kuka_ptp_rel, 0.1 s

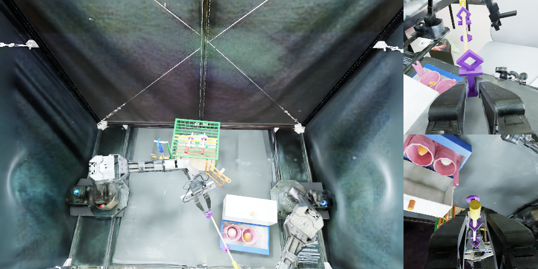R joints 52 27 -46 -25 117 -74, -292 -137 289, 37 19 -91, -46 89 0, 13. L joints 13 16 6 -82 70 111, -96 -34 240, -87 -43 -25, -44 90 -3, 8. Camera -216 10 1234, 44 -1 -90, 1 -100 2

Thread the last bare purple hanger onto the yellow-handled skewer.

R: GRIP(0.0)
L: PTP_REL {A1 -0.14, A2 0.37, A3 -0.11, A4 -0.49, A5 0.05, A6 0.20}
L: GRIP(0.0)
